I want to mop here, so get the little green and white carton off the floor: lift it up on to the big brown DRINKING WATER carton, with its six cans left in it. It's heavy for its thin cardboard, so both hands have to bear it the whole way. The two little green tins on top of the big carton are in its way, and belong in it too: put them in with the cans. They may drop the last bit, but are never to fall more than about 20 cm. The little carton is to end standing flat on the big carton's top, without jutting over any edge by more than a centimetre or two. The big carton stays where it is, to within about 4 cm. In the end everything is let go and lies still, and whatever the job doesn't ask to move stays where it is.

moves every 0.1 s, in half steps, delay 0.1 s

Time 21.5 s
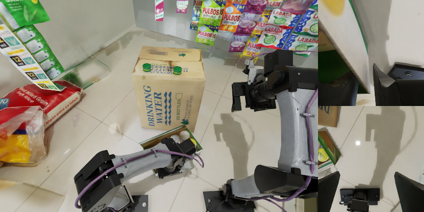C551 R580621345501587550600498502087 L493685301496600504527505404009

L474510499500500502491
L472510501500516502494
L468510502498524504494
L465510504498532504495
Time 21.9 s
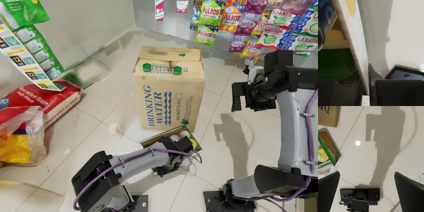C551 R580621345501587550600498502087 L492685302496600505531506405006

L467510504498536504495
L467510504498540504495
L469510504498542504495
L469510504495544505495
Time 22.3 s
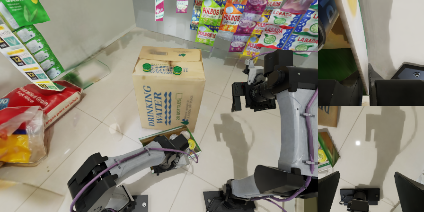C551 R580621345501587550600498502087 L489685304497600506525506403005

L471510505495546505495
L471510503495548505495
L473510503496548504495
L473510503496548504495
